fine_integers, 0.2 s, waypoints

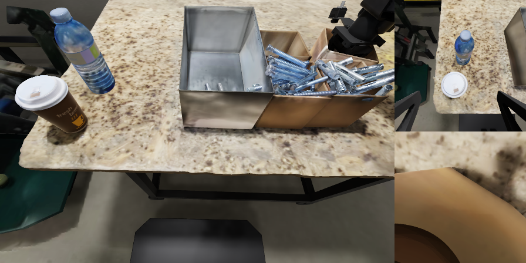R 635 -343 46, 2 9 -100, 22 -97 -9, 24. L 421 302 273, 65 0 -76, 1 -100 0, 99. Base. Camera 219 24 358, 52 -1 -85, 2 -100 2
63464,-34308,4562,-30332,-3388,-441,2360,42094,30187,27272,-29422,-85,-10932,9939,0,0,0

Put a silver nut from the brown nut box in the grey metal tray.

63613,-34285,4570,-30387,-3516,-541,1829,42093,30184,27247,-29429,-82,-10929,9939,0,0,-5
